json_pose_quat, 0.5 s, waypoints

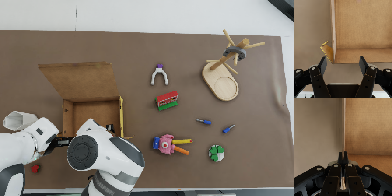R 381 127 82, -5 0 -100, 100 7 -5, 4. L 385 318 117, -1 -5 -100, 7 -100 5, 70. Camera 462 0 751, 15 -2 -99, 1 -100 2
{"right": {"position": [0.381, 0.127, 0.082], "rotation": [0.022, -0.681, -0.732, 0.017], "gripper": 0.004}, "left": {"position": [0.385, 0.318, 0.117], "rotation": [0.027, 0.999, 0.034, -0.008], "gripper": 0.070}}

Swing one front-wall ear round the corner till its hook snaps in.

{"right": {"position": [0.382, 0.126, 0.082], "rotation": [0.020, -0.682, -0.731, 0.018], "gripper": 0.000}, "left": {"position": [0.382, 0.337, 0.123], "rotation": [0.003, 0.999, 0.034, -0.001]}}
